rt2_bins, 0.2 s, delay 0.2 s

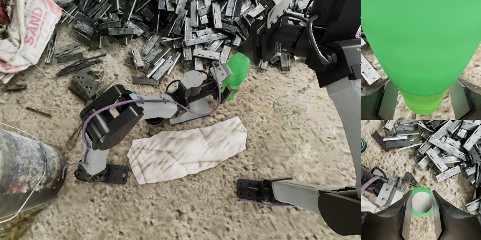R 386 -141 315, 58 67 -47, 77 -64 3, 29. L 381 -150 113, 50 -86 -7, -86 -50 0, 72. Camera 38 -16 718, 28 6 -96, 11 -99 -3

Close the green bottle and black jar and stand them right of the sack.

0 129 128 128 128 129 97 210 128 128 128 128 129 128 85
